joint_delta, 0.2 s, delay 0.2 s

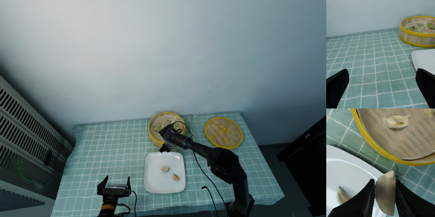R joints 44 116 -94 -14 63 21, 340 -11 105, 24 -3 -97, 47 -87 14, 27. L joints -5 -1 0 -8 23 11, 172 272 152, 94 -10 -34, -14 -99 -9, 99. Camera -87 51 953, 65 -4 -75, -10 -99 -3

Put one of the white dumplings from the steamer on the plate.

R586450580482483578493
